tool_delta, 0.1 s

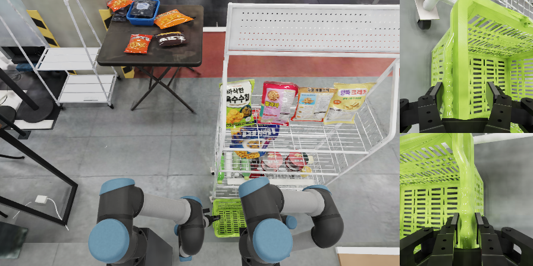R 428 1676 334, -36 88 30, 93 37 2, 18. L 97 1671 328, 52 78 35, 83 -56 2, 49. Camera 1853, -1 85 52, 100 1 0

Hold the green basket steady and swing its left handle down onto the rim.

R500500500500500500483 L500493501501500500501
